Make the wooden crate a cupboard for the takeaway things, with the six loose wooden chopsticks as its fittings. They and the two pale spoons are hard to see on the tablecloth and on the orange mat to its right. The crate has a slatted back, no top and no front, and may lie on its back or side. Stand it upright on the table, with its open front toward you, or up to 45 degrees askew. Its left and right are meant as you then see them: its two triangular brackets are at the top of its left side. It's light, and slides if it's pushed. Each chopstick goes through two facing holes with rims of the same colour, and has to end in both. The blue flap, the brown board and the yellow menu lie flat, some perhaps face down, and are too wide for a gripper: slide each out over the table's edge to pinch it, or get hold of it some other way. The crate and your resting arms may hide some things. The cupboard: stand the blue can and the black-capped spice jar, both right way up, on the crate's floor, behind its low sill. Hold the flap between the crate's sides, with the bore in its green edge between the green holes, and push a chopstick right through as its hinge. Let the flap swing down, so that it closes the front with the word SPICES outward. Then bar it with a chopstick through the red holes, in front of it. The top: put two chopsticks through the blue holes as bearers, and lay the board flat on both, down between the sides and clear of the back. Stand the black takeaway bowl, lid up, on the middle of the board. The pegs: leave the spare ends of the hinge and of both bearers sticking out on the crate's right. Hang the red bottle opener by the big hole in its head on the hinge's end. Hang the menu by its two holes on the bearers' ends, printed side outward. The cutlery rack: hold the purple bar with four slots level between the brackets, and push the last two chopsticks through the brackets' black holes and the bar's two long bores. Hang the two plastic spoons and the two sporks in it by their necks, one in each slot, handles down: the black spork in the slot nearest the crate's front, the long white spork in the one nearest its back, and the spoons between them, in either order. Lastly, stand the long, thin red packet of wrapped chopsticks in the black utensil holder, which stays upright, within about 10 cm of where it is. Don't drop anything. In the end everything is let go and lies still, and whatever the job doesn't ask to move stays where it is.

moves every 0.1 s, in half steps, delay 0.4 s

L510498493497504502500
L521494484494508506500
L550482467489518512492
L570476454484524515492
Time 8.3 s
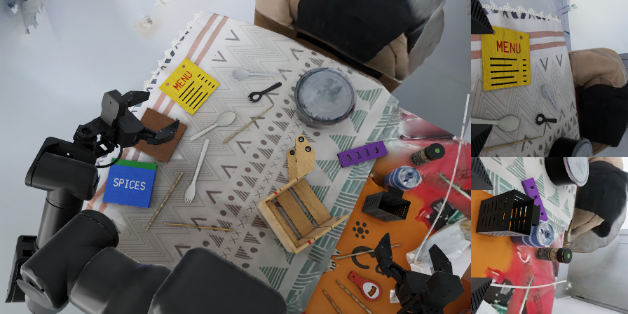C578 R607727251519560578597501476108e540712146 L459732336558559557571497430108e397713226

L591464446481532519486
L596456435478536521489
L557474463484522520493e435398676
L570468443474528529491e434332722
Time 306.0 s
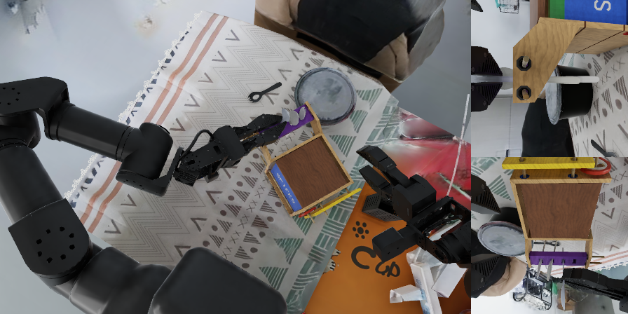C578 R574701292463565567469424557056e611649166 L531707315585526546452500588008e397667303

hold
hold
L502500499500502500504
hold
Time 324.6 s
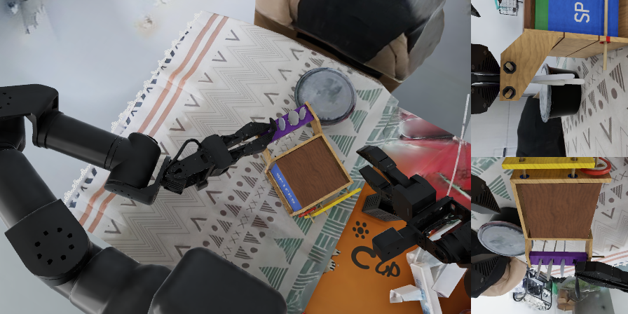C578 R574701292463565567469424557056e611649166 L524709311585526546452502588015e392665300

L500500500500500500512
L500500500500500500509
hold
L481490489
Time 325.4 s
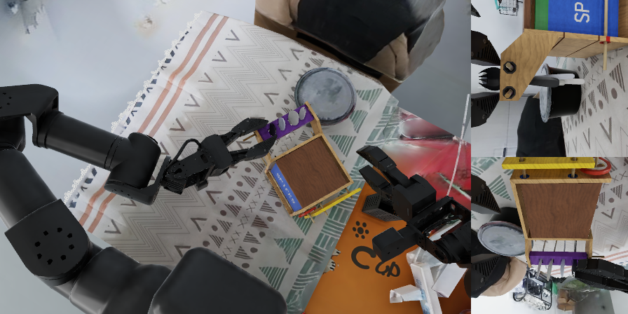C578 R574701292463565567469424557056e611649166 L523708311585526546452502588037e390664299

L483488489
L492494495
L498498497
hold
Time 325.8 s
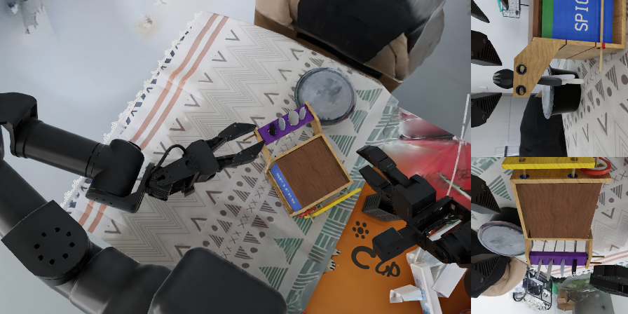C578 R574701292463565567469424557056e611649166 L516705307585526546452502588037e383662294

hold
R504508507498504504500 L499494510500506504500
R507514515493508507500 L500490522503510508500
R517534534484518515500 L500470555508522512507
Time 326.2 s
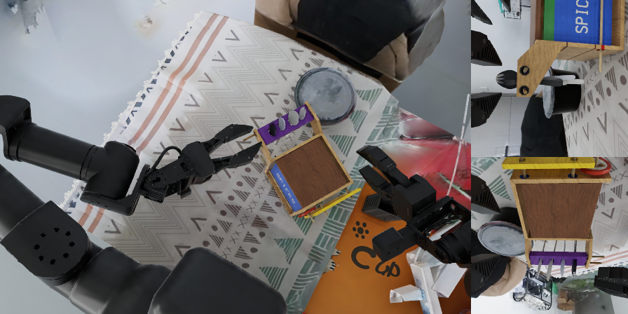C578 R574701292463565567469424557056e611649167 L515704306585526546452502588037e381660292

R524548549475524521500 L498464575508532519507
R530564561469530525500 L501460604514534522511
R532570572466536529500 L509466609515540523508
R533578574465536530500 L521502606514538522508
R534582571465536530500 L532528601516532518505
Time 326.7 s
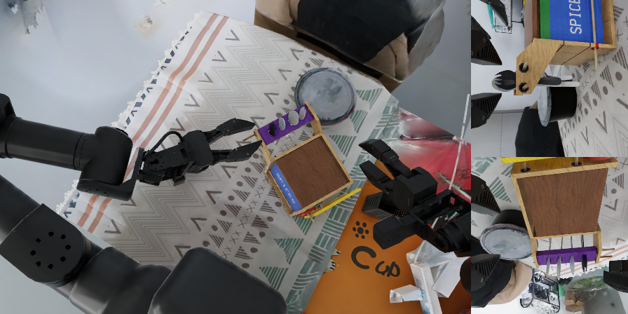C578 R577706299464568564484428567056e611650173 L515703312589535530469498595041e380656291

R534584571466536529505e481544596 L539566582512530518505
R533586569468534528505e472552597 L542582575511530517500
R525574560473530525505 L544592572509530518505e588538551
R523562550477524520500 L542594575509528518500e596544545
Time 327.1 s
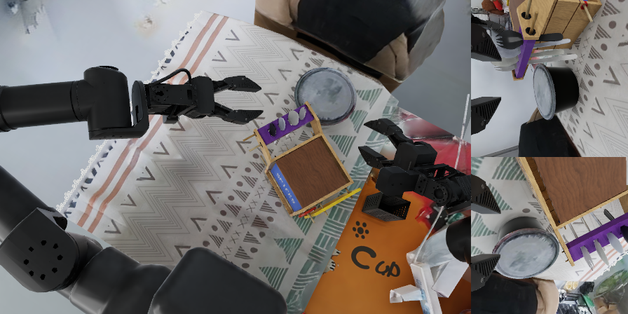C578 R584720314464575556518447583056e611655191 L519703331588548508500484599051e387654297

R516538532485516514500 L545584573509526513505
R511524521491512508500 L541584574510526515500
R508512509495506503500 L533574562509522513500
R499504503 L526562555508518512500
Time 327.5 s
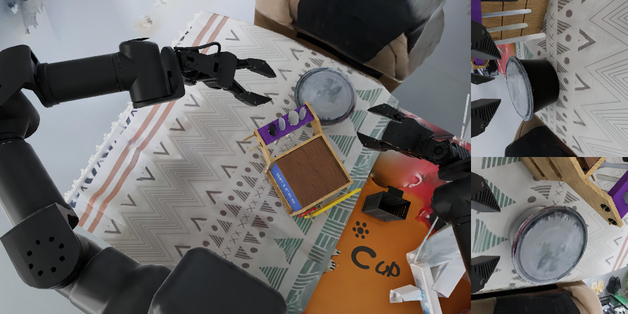C578 R590735326461579548543470585061e606662207 L529720344581558492526478594055e404659308

L513542539505510508500
L509526525503504505500
L501512513
L500504504
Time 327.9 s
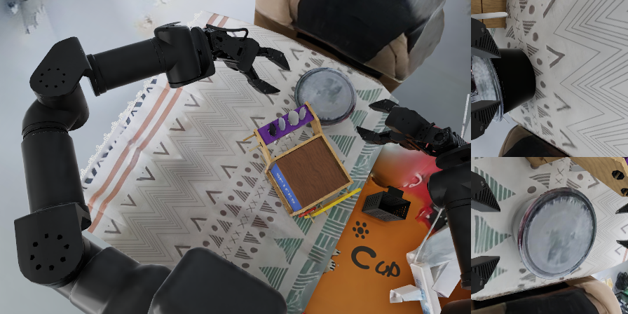C578 R591738329461579547548475584061e604664213 L537735356572566481545475585058e423665313

hold
hold
hold
R499504503 L503504501
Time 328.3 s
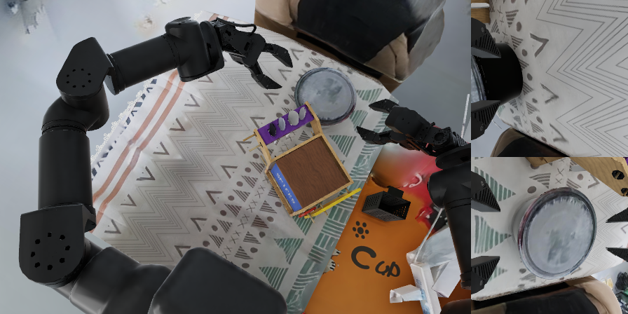C578 R591738329461579547548475584061e603664213 L538738359571568481548474584058e430667314

R496508505 L506506498
R489516512 L516514495
R482522516 L524520494
R477528520 L530524490
R476532522500498500500 L531524492502500499500
R479528519 L526520493
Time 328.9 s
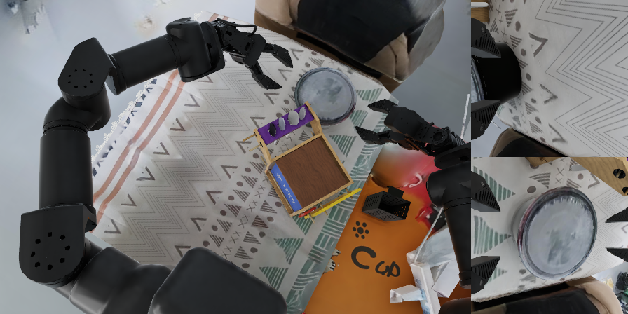C578 R590739330461579547549475584061e602665215 L539739359571568481547474584058e432668314

R481522515 L519516492
R488514510 L516510495
R489510509 L512506497
R494508506 L508504497
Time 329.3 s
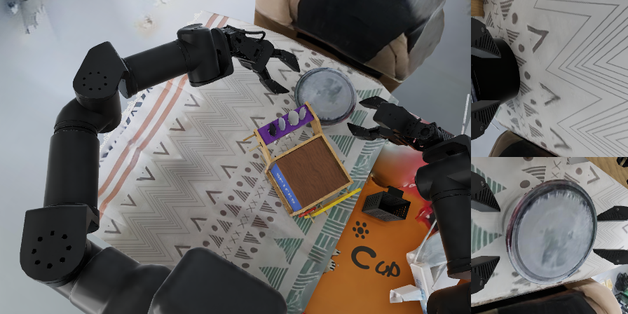C578 R585745334460579546548475584061e599667219 L545744357571568481548474584058e437670313

R495506503 L504504500
R498504501 L503502501
hold
hold
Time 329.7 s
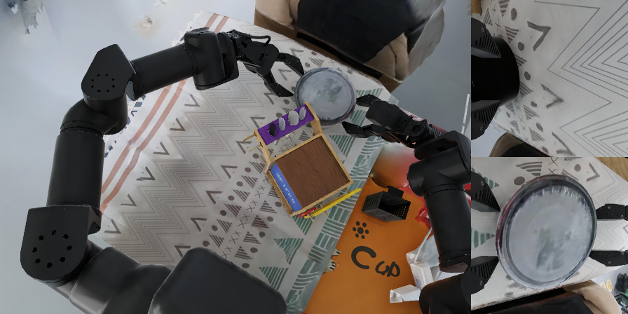C578 R583746336460579546548475584061e598668221 L548745356571568481548474584058e439671313

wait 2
R498502501 L504500500
R495500503 L506500498
R495500503 L507500496
R493500504 L510500493
R493498504 L511498491
R498492504 L516492492
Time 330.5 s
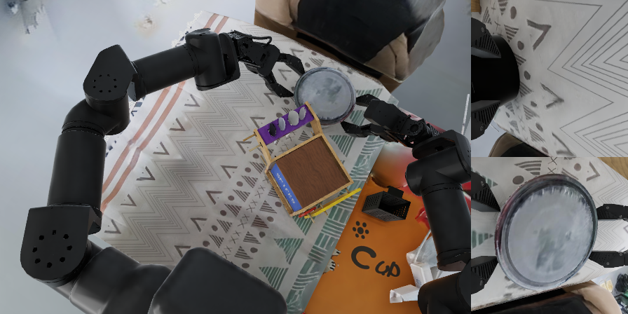C578 R583747336461579546548475584061e597669222 L548745356571568481547474584058e440671313

R502486506 L520484494
R514468510 L535466499
R523448516 L543450503
R516420518 L539420501
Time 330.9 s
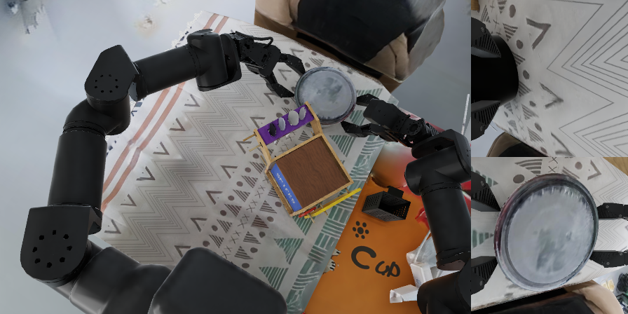C578 R583747336461580546549475584061e597668222 L549746356570569482547474584059e441671313

R503400515 L526400500
R493384512 L518386495
R489380509 L516380492
R487380509506496501500e515468486 L513380491
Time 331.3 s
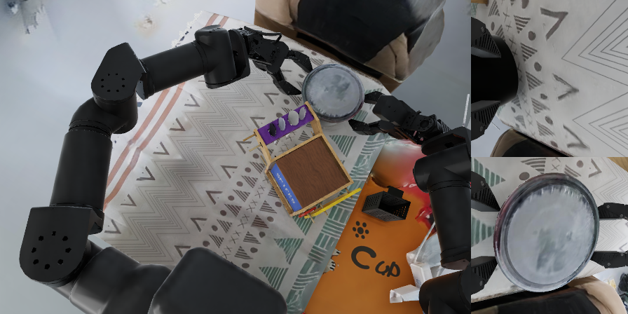C578 R588740337462580545549476584061e598665222 L554739357570569482547475585059e444667313

R485380507506496501500e511470491 L515380490
R486390497505496504500 L516392480
R491402487504494502500 L519404466
R497428469503492501500 L523426444501500497500
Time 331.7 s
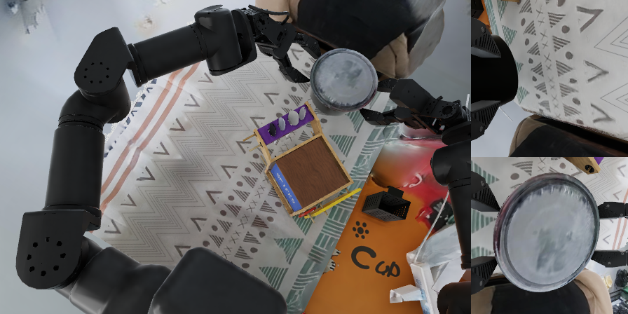C578 R590720337462581546549475584062e601657220 L555718357570569482547475585059e442658315

R501446457503492501500 L526442430501498497500
R497468466501492502500 L522462443
R496478464501492502500 L523476440500500496500
R499484451502490503500 L523488425499496498500
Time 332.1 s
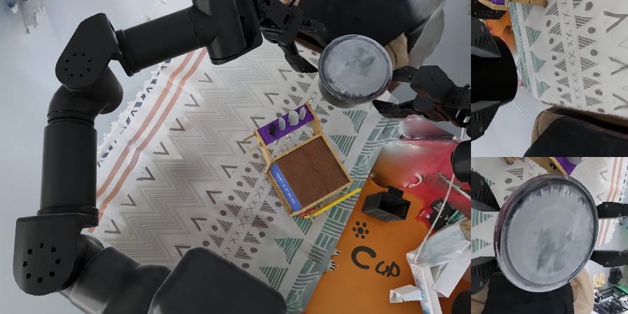C578 R591703334461580546548474584062e604652216 L557702354570569484545474586060e439651316

R502486441502488503500 L527486413501500497500
R502492441501488502500 L524482415501500497500
R500494441501488502500e512512449 L520486413498498497500
R497494444501490502500e510514453 L520486418500498496500
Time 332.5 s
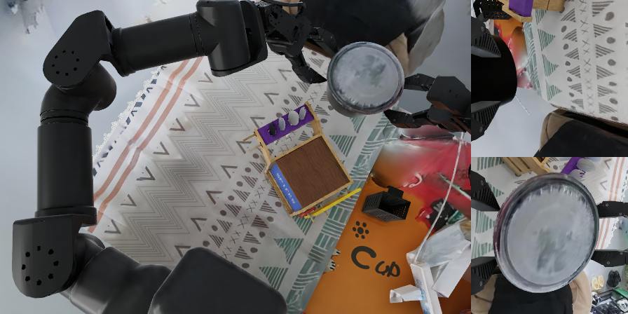C578 R595699325460580545545475586062e608650208 L560699343571570487541475588060e438648316

R485496443501490502500 L508488416501498497500
R472496442501488502500 L495490415501498497500
R470494453501488502500 L493488426
R455494460501490502500 L479490435499500498500
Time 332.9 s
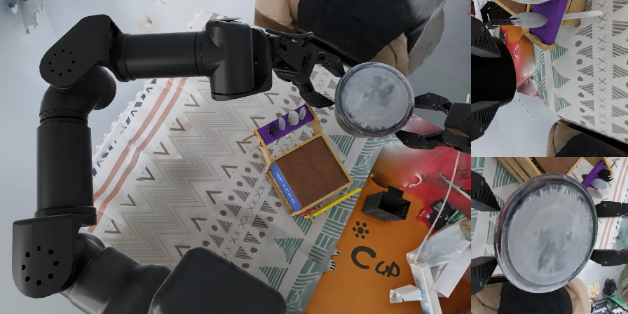C578 R598698313457580543541474588062e611651197 L562698329572569490537474589060e437647316

R441494460502488503500 L463492436499496498500
R440494463502488503500 L463490438e471520500
R437494465501490502500 L459490441500500496500e468520499
R431494464501490502500 L454490439498498497500
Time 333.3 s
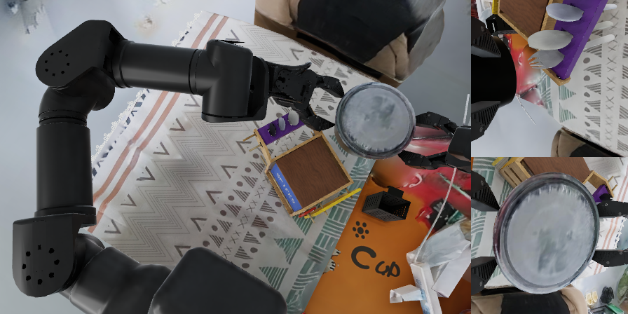C578 R595699303456580541537475590062e612651188 L559698317572570494533474591060e435649316

R428492463501488502500 L449492440498498497500
R453494478501492502500 L474490460
R451494479501492502500 L471492459499500498500
R442494473501492502500 L462492453499498498500
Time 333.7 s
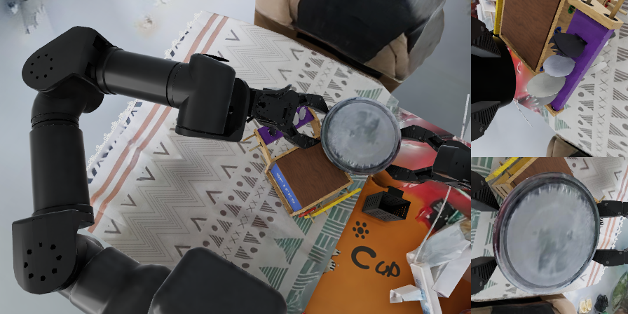C578 R586699295454580539532474591062e612650182 L549698308572570497529474592060e429651316

R440494470501492502500 L458494451499500498500
R450494475501492502500 L468494459498500497500
R462502482502492503500e499510491 L478504466
R469510489502494503500e498514494 L487512473499500498500
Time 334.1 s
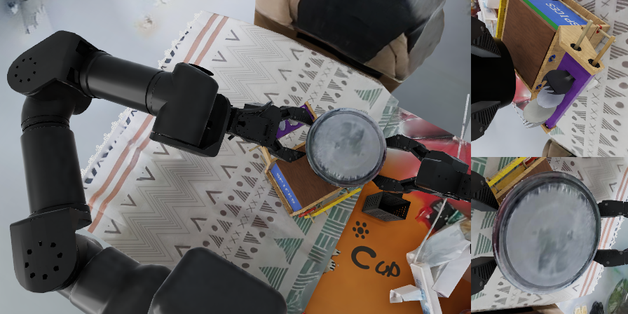C578 R578699290452580537529475592062e612650178 L540697301572569500526474593060e423652315

R473514491 L491514475
R476510492 L493512478
R478506493 L494508480
R482502495 L498504482
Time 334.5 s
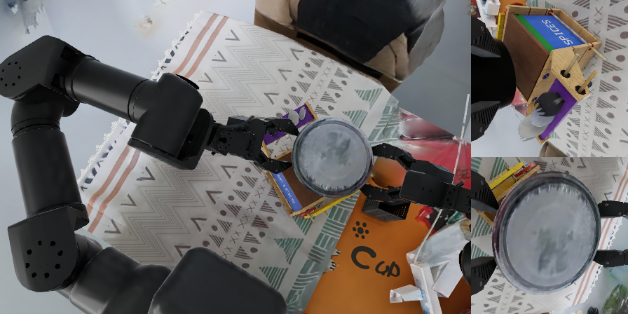C578 R572700286451580536527475593063e612650175 L535699296572569501524473593060e418652314

R486502497 L500506486
R488506500 L504510488
R488508500 L504512488
R488508500 L503510486
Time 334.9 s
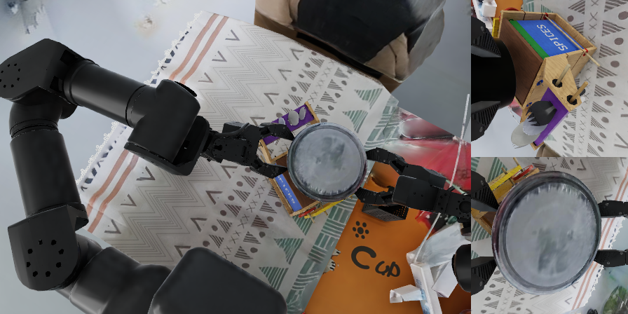C578 R570703285451579535526475593063e612651174 L533701295572569501524473593060e417654314

R488504500 L504506488
R488498500 L504500488
R488494500 L504498488
R488494500 L504496488
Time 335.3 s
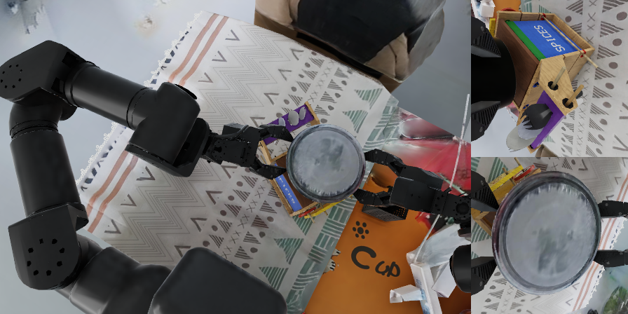C578 R570705285451579535526475593063e612652173 L533703295572569501524473593060e416655313

R488494500 L504496488
R488494500 L504496488
R488494500 L504498488
R488494500 L504496488
R488494500 L504496488
R488494500 L504496488
R488494500 L504496488
R488494500 L504496488
R488494500 L504496488
R488496503497490499500 L504500483495496496500
R489496505494484499500 L502504477492490495500
R487496509494480499500 L501508476490484495500
R488498510494478499500 L501506473490484495500
R487498509496486500500 L502504482493490497500
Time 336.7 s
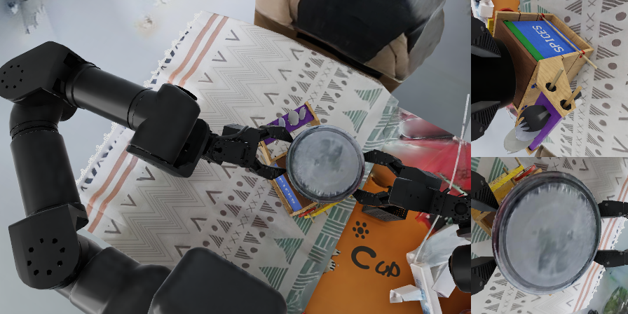C578 R570706284451580533525476594063e612652175 L533704294573569502522474594060e416656313

R485498507496488500500 L504502483493492497500
R487498506494486499500 L505502482492492495500
R487500506497486499500 L505504482492492495500
R486500504498488501500 L504504483495492496500
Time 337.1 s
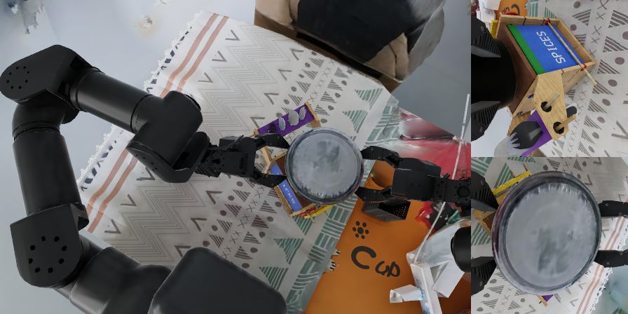C578 R570707286449582524514480597063e612654182 L532706291573568506511478597060e417658313

R485502503498490501500 L505504485495494496500
R488502503498492501500 L504504488
R487500501 L505502492
R487498501 L504500495
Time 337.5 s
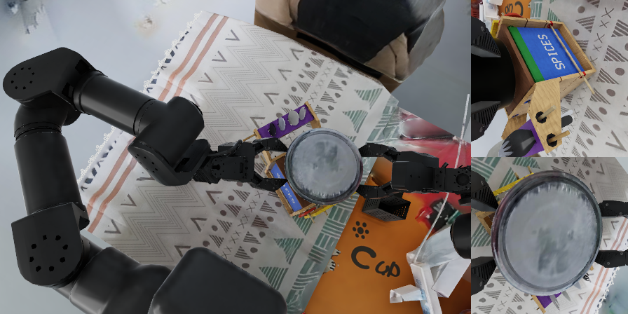C578 R570708287448584517507484598063e612654186 L532707289574567509504482598060e417660313

R488498500 L505500492
R488498500 L505498492
R488496500 L505496492
R488496500 L506496494
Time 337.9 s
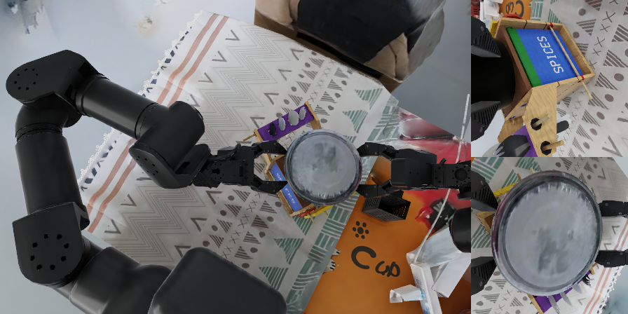C578 R570709287448584515505485599063e612655188 L532709288574567509503483598060e417661313

R488496500 L506496494
R488496500 L506496494
R488496500 L505496492
R488496500 L505496492
R488496500 L506496494
R488496500 L506496494
R488496500 L505496492
R488496500 L505496492
R488496500 L506496494
R488496503 L504494495
R486494504 L502494496
R483494506 L500494500
R482496509 L498494501
R485498507 L502496499
R488498503 L505498497
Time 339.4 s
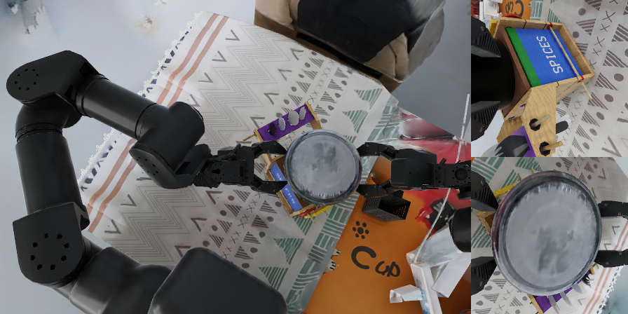C578 R570709287448584515504485599063e612655189 L532709289574567509503483599060e417661313

R489498502 L504496495
R489498502 L504496495
R489496502 L506496494
R488496500 L506496494
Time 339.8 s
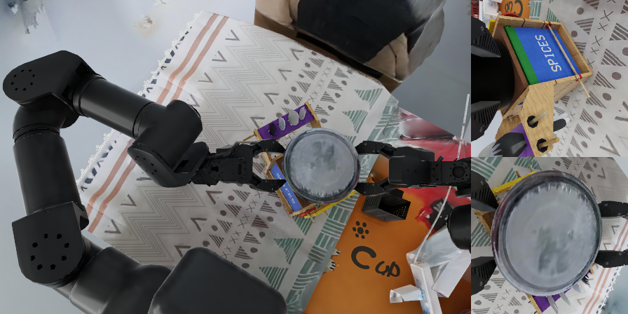C578 R570709288448584515504485599063e612655190 L531709289574567509503483599060e416661312

R488496500 L506496494
R488496500 L506496494
R488496500 L506496494
R488496500 L505496492
R488496500 L505496492
R488496500 L506496494
R488496500 L506496494
R488496500 L506496494
R493496500 L501494494
R496496500 L498494494
R507492500 L487492494
R519490500 L476490496
R536466496 L456470495
R544440491 L442452492
R544434495 L448448498
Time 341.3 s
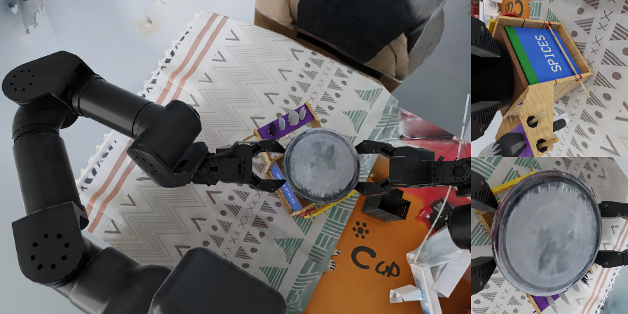C578 R570709288447584515503484599063e612655190 L530709289574566509503484599060e413660312

R538444497 L456456498
R524462496 L472472497
R516474499 L483480499
R509488499 L492490498
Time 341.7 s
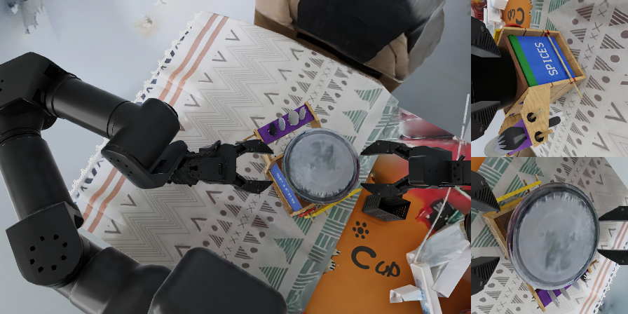C578 R577700286447584514503485599063e612653189 L520702288574566508503484599060e405656309

R504492500 L497494499
R502496499
R502496499
R502496499
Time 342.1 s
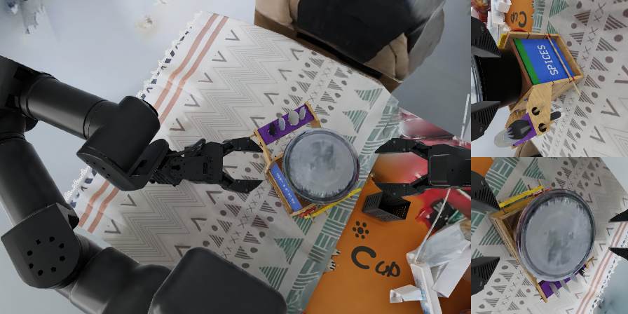C578 R580696286447584515503485599063e612652188 L516698288575566509503484599060e399653307

R502496499
R500496500
R500496500
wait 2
R500500488502502499500
R501504476501502497500
R504512443498504494500
R502520418497508492500
R503526391496510491494
R502530377496508491494
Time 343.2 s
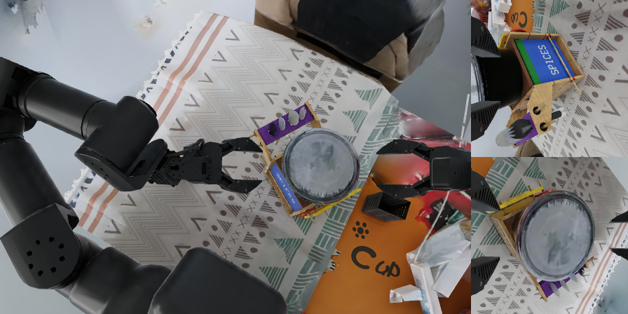C578 R581695283448584516504484599063e612651183 L516698287575566508503484599060e399653306

R501530373495508489493
R501530373495510489495
R502530375497510488494
R503530372497510488500
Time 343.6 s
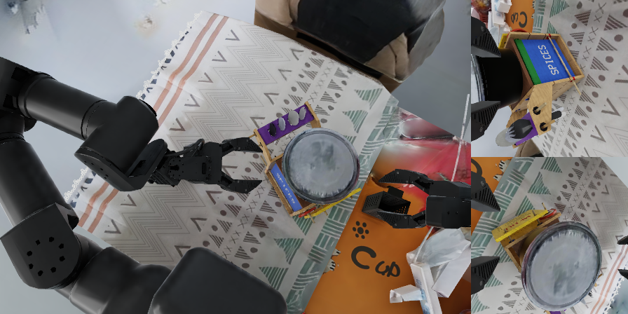C578 R581699264455587518508484598059e609647164 L516698287575566508503484599060e399653306

R500530371496510491495e408438391
R501530373496510491500e395430401
R501536373492514488495
R496542376491518489500
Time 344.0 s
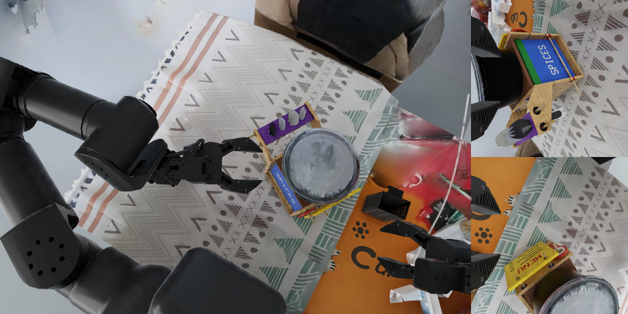C578 R582704239464591519513485598052e597639139 L516698287575566508503484599060e399653306

R490548382489524490493
R486554387486528490495
R480564392485532491492e393442479
R477570395485536491494e407440493
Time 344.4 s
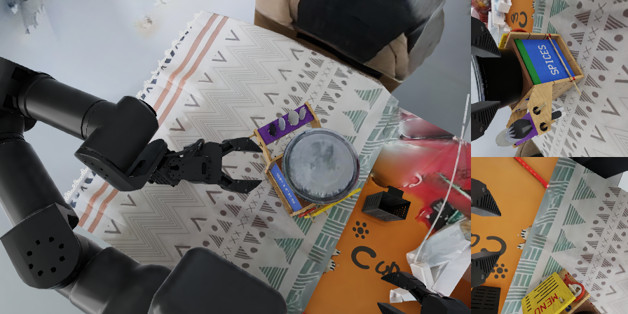C578 R583711214474595519521486597048e576628121 L516698287575566508503484599060e399653306

R474576393480540491491
R471580397480544491494
R467580402481544493491
R466580403481544493494e498478511
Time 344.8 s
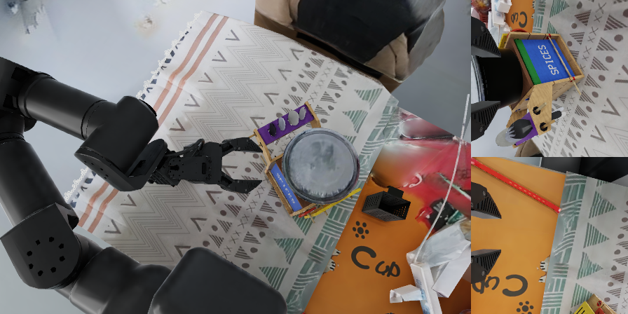C578 R581723193487598515541491591040e556619114 L516698287575566508503484599060e399653306

R470574429485532495494e528496506
R470568450490520499500
R481552479496510500500
R489540490
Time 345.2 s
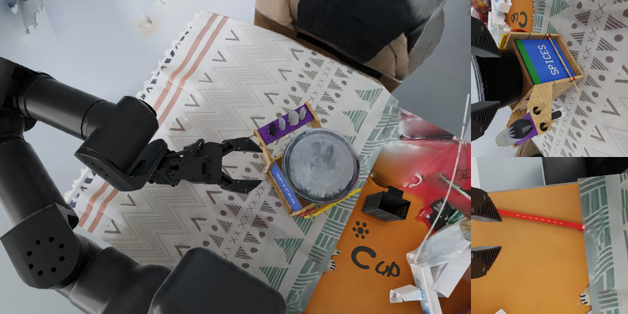C578 R579739173499600505567497574031e548614115 L516698287575566508503484599060e399653306

R497526499
R499516498
R500508500
hold
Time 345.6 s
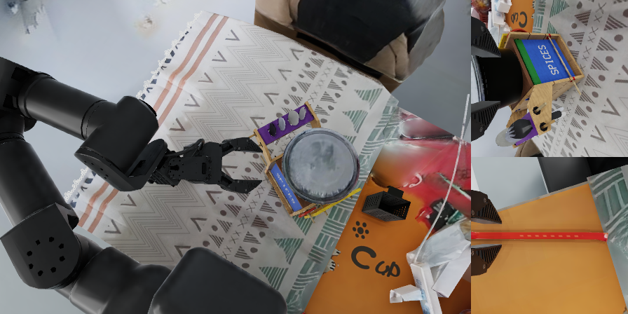C578 R575750167500600500573500568028e553616115 L516698287575566508503484599060e399653306

hold
hold
hold
R503506498
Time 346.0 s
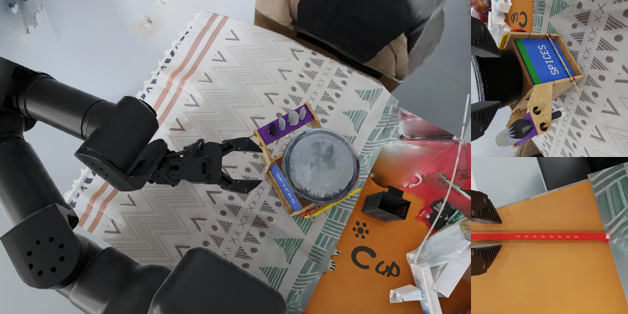C578 R575752167499600500573500568028e556619114 L516698287575566508503484599060e399653306

R506510498
R506512498
R506510498500498500500
R503510498
R500512500
R498512501
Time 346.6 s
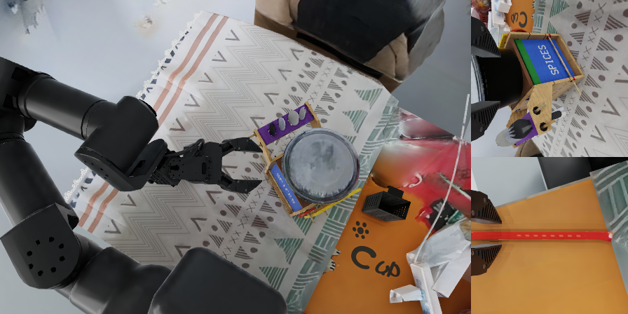C578 R575754166500600500573500568028e557620114 L516698287575566508503484599060e399653306

R500510500
R500508500
R500508500
R500506500
